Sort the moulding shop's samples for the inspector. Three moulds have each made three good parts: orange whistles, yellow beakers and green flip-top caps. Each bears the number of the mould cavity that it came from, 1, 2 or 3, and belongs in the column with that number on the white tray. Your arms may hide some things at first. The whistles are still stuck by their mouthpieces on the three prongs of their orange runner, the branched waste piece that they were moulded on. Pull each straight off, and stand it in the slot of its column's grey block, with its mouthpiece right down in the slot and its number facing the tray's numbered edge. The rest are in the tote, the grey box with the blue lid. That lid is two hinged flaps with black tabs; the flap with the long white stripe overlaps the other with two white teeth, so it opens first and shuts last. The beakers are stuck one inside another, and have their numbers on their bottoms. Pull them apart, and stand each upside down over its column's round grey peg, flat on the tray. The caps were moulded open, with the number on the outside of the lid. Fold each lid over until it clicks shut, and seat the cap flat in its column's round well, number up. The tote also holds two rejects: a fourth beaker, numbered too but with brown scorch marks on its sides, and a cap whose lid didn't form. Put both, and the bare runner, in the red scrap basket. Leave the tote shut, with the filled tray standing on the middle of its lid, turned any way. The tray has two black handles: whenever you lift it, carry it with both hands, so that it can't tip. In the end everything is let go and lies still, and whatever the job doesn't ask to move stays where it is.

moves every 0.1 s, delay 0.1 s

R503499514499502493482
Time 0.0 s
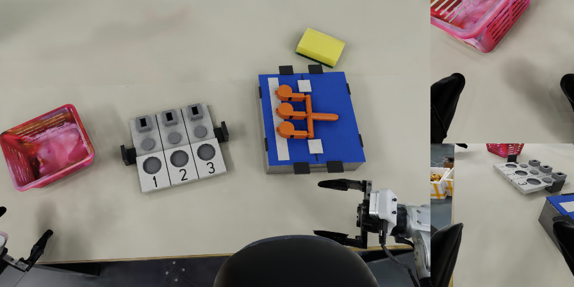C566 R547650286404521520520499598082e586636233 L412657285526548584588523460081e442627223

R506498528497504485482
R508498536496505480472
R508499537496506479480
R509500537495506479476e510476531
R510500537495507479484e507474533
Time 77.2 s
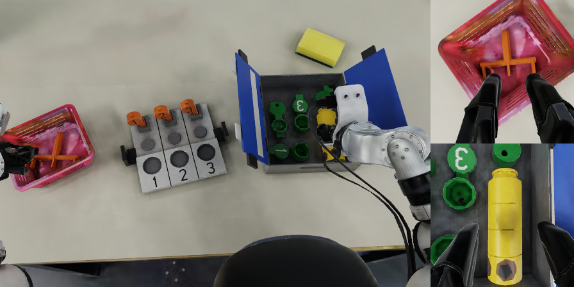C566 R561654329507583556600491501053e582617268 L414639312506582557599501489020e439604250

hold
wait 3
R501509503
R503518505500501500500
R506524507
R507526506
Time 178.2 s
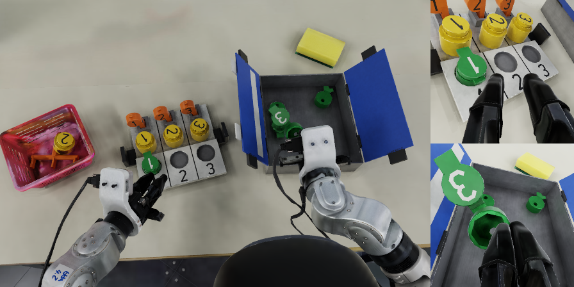C566 R542643322496538593598484511005e580635253 L473650303542542581589463473013e442626223

R488483482520488492496 L509489485493513482490
R487483481520488492496 L509490485493513482500
R487483481520488493496 L508490485493513482500
R485484481520488493496 L508490484493513482500
R484485481520488492496 L508490484492513482500
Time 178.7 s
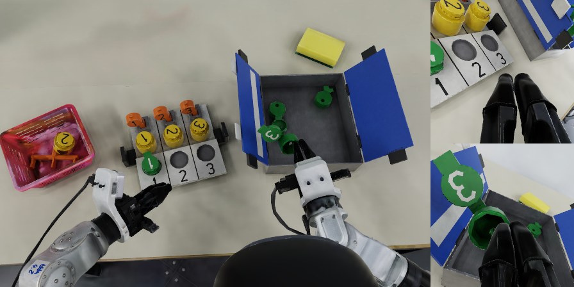C566 R538638314482512598592469522005e586633244 L479647297568533566569439460000e440621223

R483486481520488492496 L508490485492513482500
R483489481520488492496 L508490485492514482500
R482491481519488491496 L508491483492514482500
R481493481519488491496 L508491483492513482500
R480495482518488491496 L508491483491513482500
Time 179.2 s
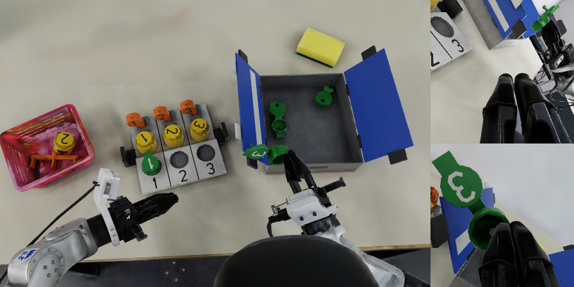C566 R531632306464486592584451525005e589631241 L484642291587518546541421454000e439620226

R479496482518488491496 L508490484491514482500e503509509
R477497484519488491496 L508491484491514482500e504511510
R477498485519488491496 L508492483491514483500
R477500487517489492496 L507494484492513484500
R480502488514491493496e493508504 L506494487493511486500
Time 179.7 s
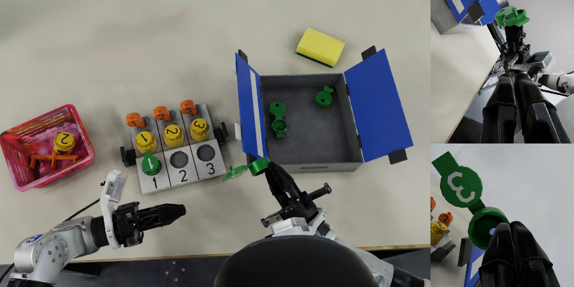C566 R522630300446467577572435523005e588632243 L489638285597496526508410456000e440623231

R483502490511493494496 L505496489494508489500
R490502494507495496496 L503498493495505493500
R491502496506496496496 L505498496497503495500
R491503495505496497496 L506497498498502496500
R491502495505496497496 L508497498498502496500
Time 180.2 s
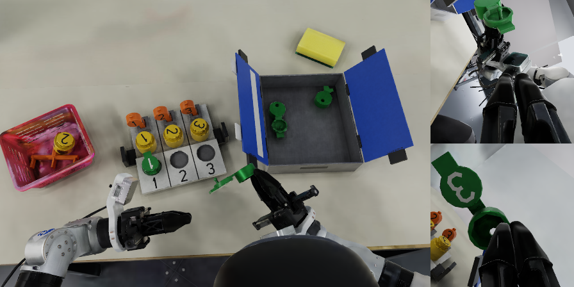C566 R516630297437460567566427519004e585634245 L492636282598485516493408461000e441625233

R492502495505496497496 L509496497498502496500
R491502495505496498496 L509496497498502496500
R491502495505496498496 L508495497498503496500
R494502497504498499496 L506496498498502497500
R498502498 L503498499498501498500e504506500
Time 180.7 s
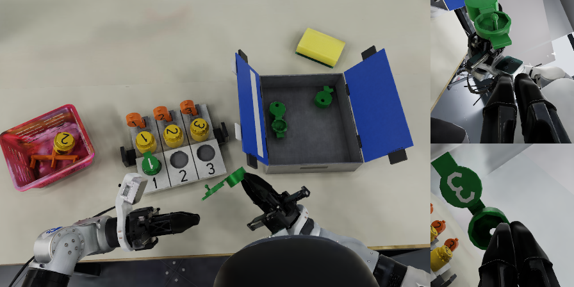C566 R512630296432458559562423516004e584634247 L496635281597482513488408462000e442627234

L501498499e503506499
hold
hold
hold
hold
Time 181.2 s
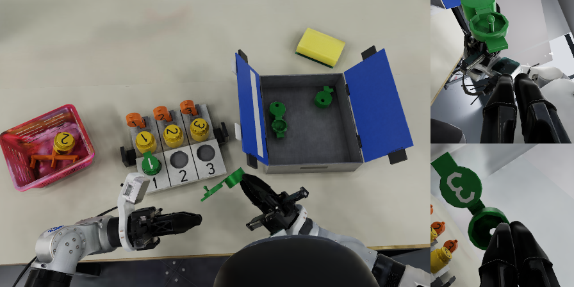C566 R512630295431457558561423515004e584635248 L496635281597481513487408463000e442628234

hold
hold
hold
hold
hold
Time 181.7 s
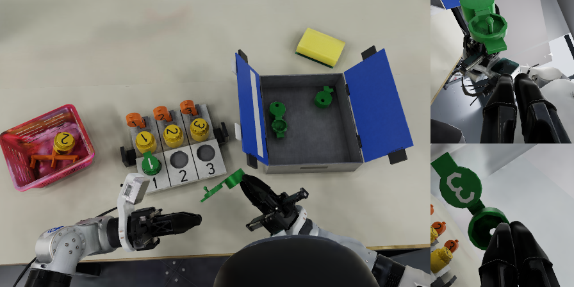C566 R512630295431457558562423515004e584635247 L496635281597481513487408464000e443629234

L507502506501500497500
L514504512502500495500
L517507517503499496500
L515509518502499497500
L505505520
L497501522
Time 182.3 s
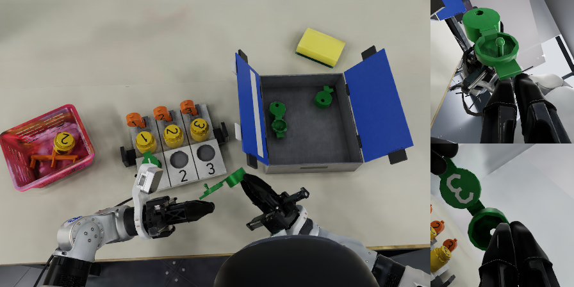C566 R512630296432457559562423515004e584635247 L502635287595473513480411460000e447633240

L492499522
L492498522
L498499522
L504500521
L511502519
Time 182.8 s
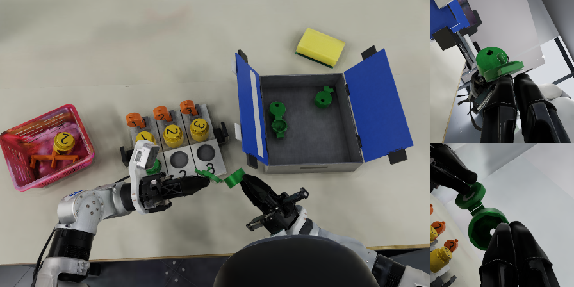C566 R512630295431457559562423515004e584635247 L500633297595472513479411460000e449631249

L515503517
L517504512
L517505507
L516505499
L515504494
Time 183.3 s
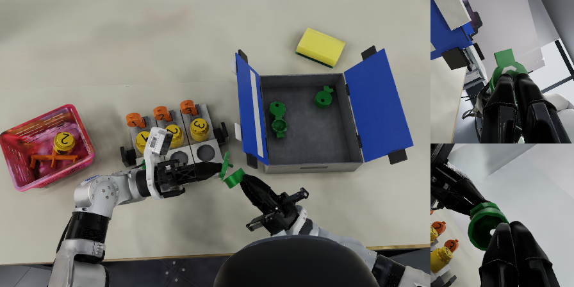C566 R512630295431457559562423515004e584635247 L505634302595473514480410461000e453632254

L514502489
L513501488
L510500490
L509499492501504500500
L509499492500505500500
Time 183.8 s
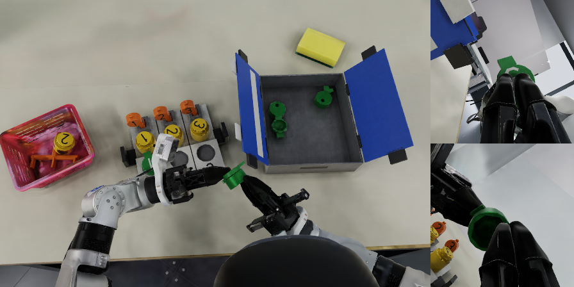C566 R512630295432457559562423516004e584635247 L508635301595473517482411458000e454635252

L508500492500505500500
L501498498500505500500
L495496503499505500500
R499500502 L494497504499504500500
R500499502 L491502502500501501521
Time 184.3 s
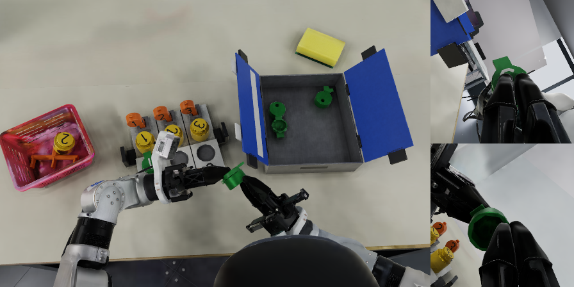C566 R512631295431457558562423516004e584635247 L508634301595473513480411460000e454634253

L490505497500501501521
L491504496501501501514
L493505496501501501528
L495505496501500501527
L495506495500500501515
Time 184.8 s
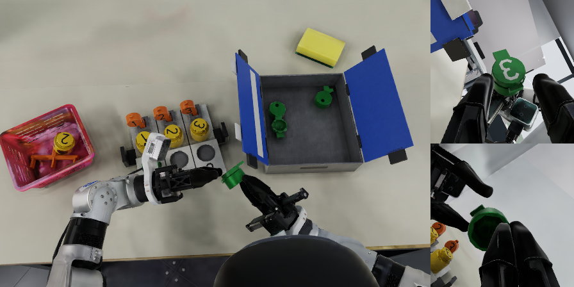C566 R512630295431457558562423516004e584635247 L504636300595472513480411460039e452632252

L496505495
L496503495
L497502496
L499501497
L500500499
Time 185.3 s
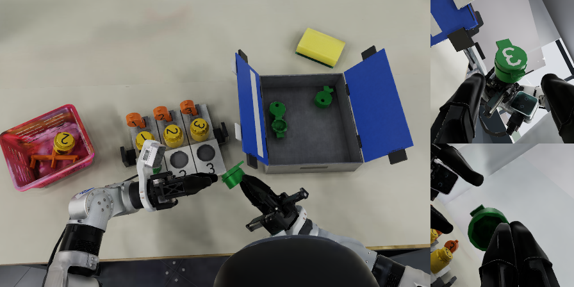C566 R512630295431457558562423515004e584635247 L502637298595473514480410461047e451633250

hold
hold
hold
hold
hold
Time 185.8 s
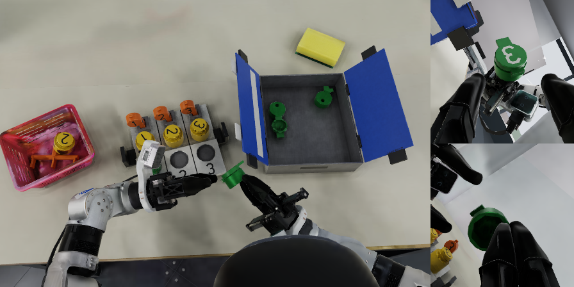C566 R512630295431457558562423515004e584635247 L501637298595473513480410461047e451633250

hold
hold
hold
L504500500502501498500
L509499501503502495500
L514498501503502496500
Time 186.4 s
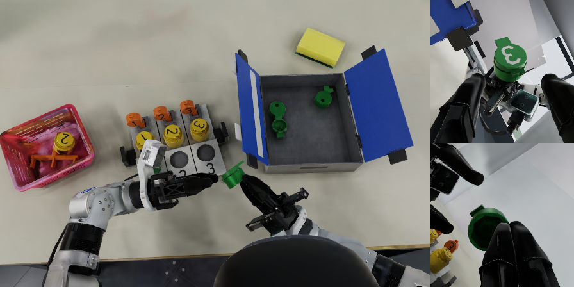C566 R512630295431457558562423515004e584635247 L503637298595471511478412458047e451633251

L515497501
L511498500
L510495500
L509495500
L509494500
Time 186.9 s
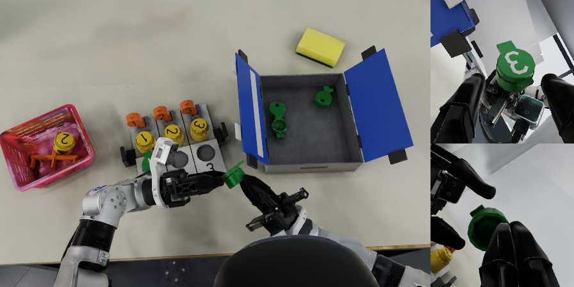C566 R512630295431457558562423515004e584635247 L507637298595470510477412458047e454634252

L509494501
L509494501
L509494500
L507494500
L504495500
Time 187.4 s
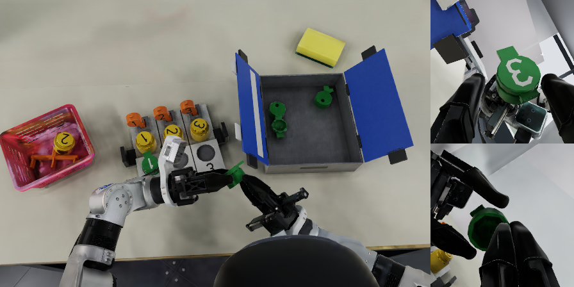C566 R512630295431457558562423515004e584635247 L511636299595470510477412458047e455635253

L502497500
L501497499500500498460
L501497499500500498460
L501498500500500499466
L501498499500500499466
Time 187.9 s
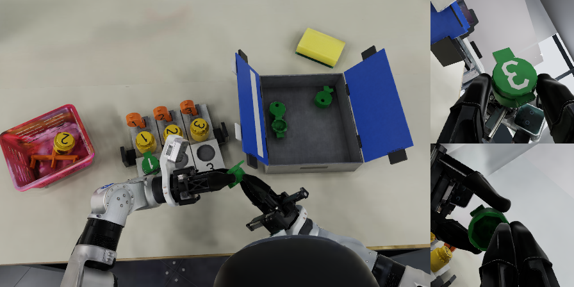C566 R512630295431457559561422515004e584635247 L511635299595470510476413457036e455635253

L501498499500500499466
hold
hold
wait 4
R499500499499499500514
R499500499499499500513
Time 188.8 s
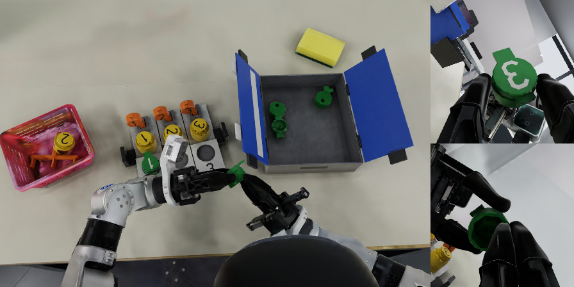C566 R512630295432457559562423515006e584635247 L512635299594469510476413457036e455635253

R500501500499500499508
R502501502 L499502501
R502501502 L499502501
R501501501 L499502501
L499502501
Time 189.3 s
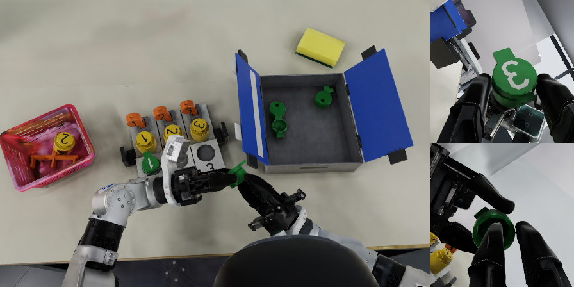C566 R512630295431457558561422516015e584635247 L512634299594468510475413457036e456636253

L499502501
R505503495
R510505489
R512505485
R511504484500499501500
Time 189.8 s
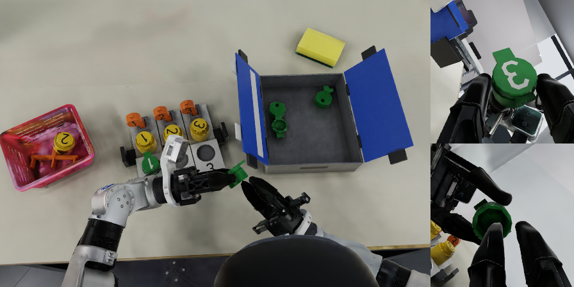C566 R514632294431459560561422516015e586633245 L512635299594469510476413457036e455636252

R513507495494500500500 L498504502502496506490
R516510505487502498500 L496508504503491512490
R518512513481503498500 L494509505505487515490
R519512516479504498500 L494506506506486515490
R518511518478505498500 L494505507507486516490
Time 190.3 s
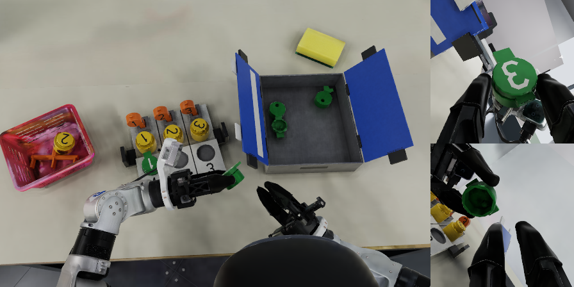C566 R521637294431472567558423527015e590628243 L510639300597483520494411454036e453636249

R517510519478505498500 L494505507507486516490
R516508520478505498500 L494505508507486515490
R515507520479505497500 L493506509507485515490
R514504521479505497500 L493506510507485516490
R513503521479505497500 L493505510506485516490
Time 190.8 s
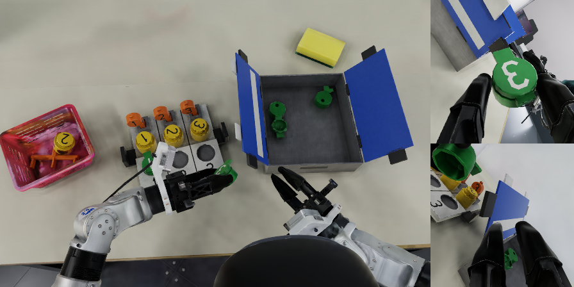C566 R528641302435501576556433548015e594621244 L506643303592506539527418450036e451636242

R512503522479505497500 L493505510506485516490
R511503522479505497500e501491509 L493506510506486516490
R510503522479506497500 L493507511506486516490
R511502522479506497500 L493508512506485517490
R510501522479505496500 L493508512506485517490
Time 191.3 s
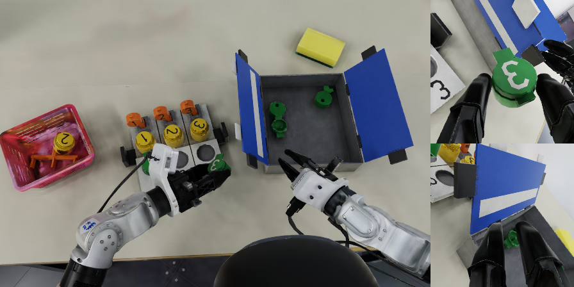C566 R532643310441530575556448564015e594615248 L502646307578525558557433453036e450637239

R511503522478506496500 L493508512506485517490
R512506523478507495500 L494509512506486517490
R511507523478507496500 L494508513506486517490
R513509523478507496500 L495508513506485518490
R513511522477507495500 L495508513506485518490
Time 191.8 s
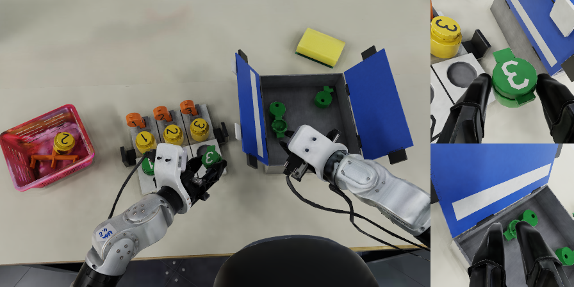C566 R533644319448556564557467575015e590613259 L498649312555538574581454464036e453639240

R513512522478507495500 L495508514506486518490
R513513522478507495500 L494507515506486517490
R514516521478508495500 L494508515505486517490
R515516523479508495500 L493509515505485518490
R516515522481508494500 L494510513504487517490
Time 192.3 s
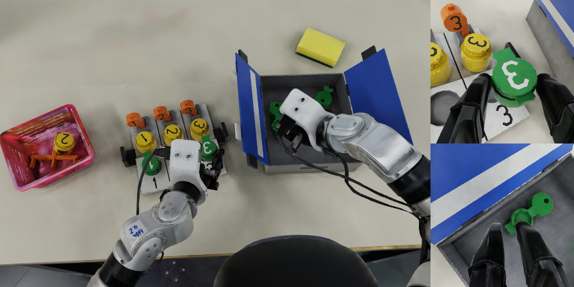C566 R534650326455578543559490580015e580610272 L496651318527543586596479480036e459642245

R516513521484507495500 L495511510504489514490
R516510518487507495500 L496510508503491511490
R514504513494505496500 L497509505503494507490
R511498509499503497500 L499508503502497504490
R507495507502502498500 L499508501501498502490
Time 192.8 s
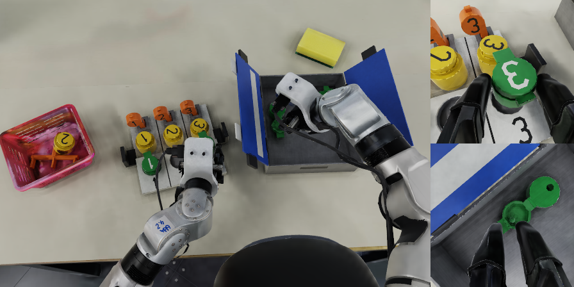C566 R536656331462589526564505577015e567607280 L495654321509543590600496492036e464643248

R504493507502501499500 L500509500
R502492507503501499500 L501509500501499501490
R502492507503501499500 L501508500
R501495505 L501506499
R501496503 L501503499
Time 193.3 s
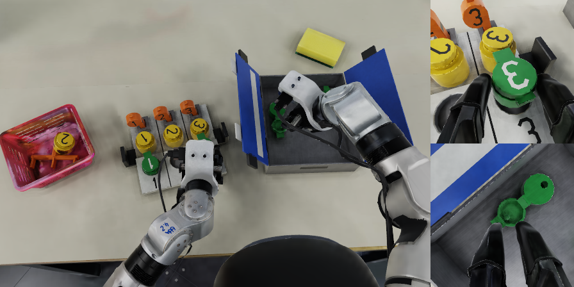C566 R537655333463589527565504576015e567607280 L494658322506543590600498494036e465644247

R501497502
R500498501
L502500499
L502500499
hold
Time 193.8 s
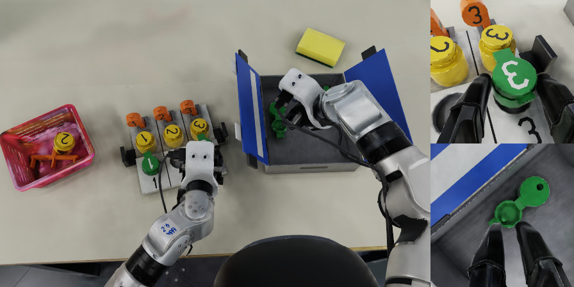C566 R537654333463589528565503576015e567606280 L494658322507542590600498494036e465644247

hold
hold
hold
R500505499 L500502498501499500490
R499511499 L501504497502499499490
R497517500 L501503498
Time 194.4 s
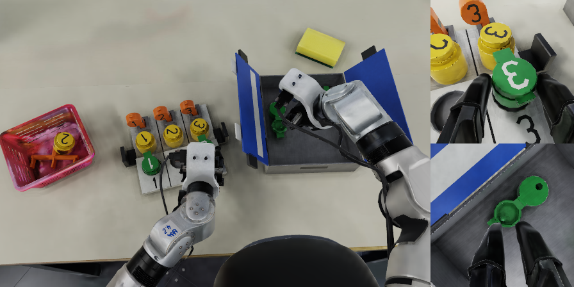C566 R538655333464589529565502576015e567607280 L494659321506542591600498494036e465644246

R495520501
R497519502 L500503501
R499517503 L500507500
R500511502 L500510500
R501507500 L500511500
